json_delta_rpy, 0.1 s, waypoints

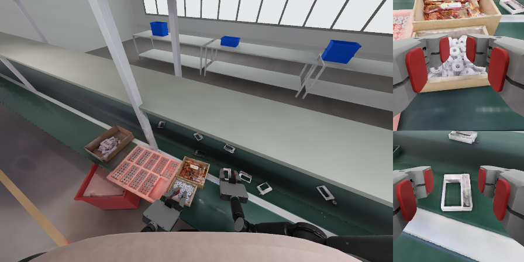R 513 -235 52, 83 -12 -55, -16 -99 -3, 78. L 368 86 80, 74 -37 -56, -47 -88 -3, 32. Base. Camera 80 2 940, 69 -1 -73, 0 -100 1

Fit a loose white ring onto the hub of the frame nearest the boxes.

{"right": {"position": {"x": 0.4, "y": 1.0, "z": -3.5}, "rotation": {"roll": -0.1, "pitch": 0.0, "yaw": 0.1}, "grip": 0.74}, "left": {"position": {"x": -0.6, "y": 0.3, "z": -2.5}, "rotation": {"roll": -0.3, "pitch": 0.2, "yaw": 1.2}}, "base": {"forward": -0.1, "left": 0.2, "turn_left": 0.0}}
